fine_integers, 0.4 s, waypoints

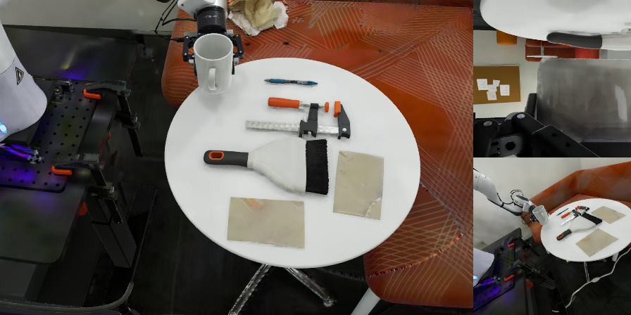R 405 204 87, 18 -95 -24, 98 19 -1, 87. Camera 557 -610 931, -7 56 -82, 99 12 0
40548,20390,8718,12190,14907,-9682,8710

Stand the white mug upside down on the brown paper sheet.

43265,13520,15112,15879,16989,-7543,4624
